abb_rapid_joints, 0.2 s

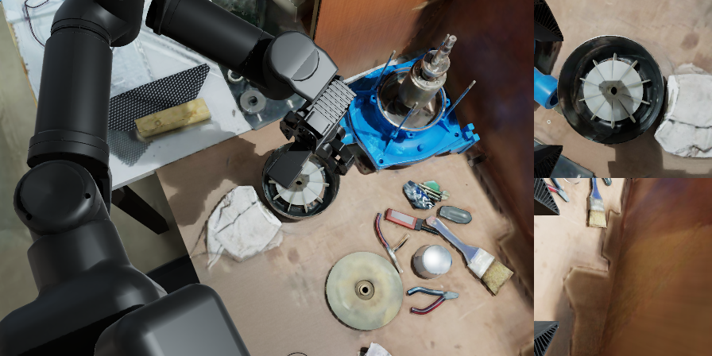R joints 3 -20 -19 -138 -3 77 37, 485 -321 183, 78 24 -58, 29 -96 -1, 108. L joints 97 113 82 -115 -19 -12 -75, 380 259 114, 2 2 -100, -47 88 1, 108. Camera 171 21 1064, 10 23 -97, 91 -41 0
T_ROB_R: MoveAbsJ [2.8,-20.0,-18.8,-137.7,-3.4,76.6,36.7], vmax, fine, tool0;
T_ROB_R: g_MoveTo 108.0;
T_ROB_L: MoveAbsJ [96.9,112.9,82.4,-114.7,-18.7,-12.1,-75.1], vmax, fine, tool0;
T_ROB_L: g_MoveTo 108.0;

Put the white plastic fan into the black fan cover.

T_ROB_L: MoveAbsJ [95.9,112.6,83.0,-115.2,-18.1,-12.3,-75.6], vmax, fine, tool0;
